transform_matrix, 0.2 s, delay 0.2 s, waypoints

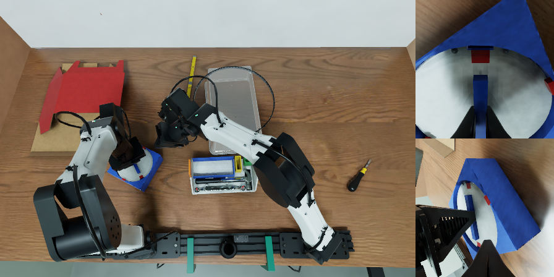R 300 228 95, -19 75 -64, 19 -61 -77, 0. L 256 311 60, -2 1 -100, 51 -86 -2, 9. Camera 32 53 820, 37 2 -93, 0 -100 -2
right matrix: 0.963 0.190 -0.191 0.300 0.268 -0.609 0.747 0.228 0.026 -0.770 -0.637 0.095; gripper: 0.000
left matrix: 0.860 0.510 -0.022 0.256 0.511 -0.860 0.013 0.311 -0.012 -0.023 -1.000 0.060; gripper: 0.009

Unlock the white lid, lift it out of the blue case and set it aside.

right matrix: 0.973 0.149 -0.177 0.278 0.231 -0.631 0.741 0.228 -0.002 -0.761 -0.648 0.075
left matrix: 0.857 0.514 -0.009 0.265 0.514 -0.858 -0.005 0.310 -0.010 -0.001 -1.000 0.058; gripper: 0.000
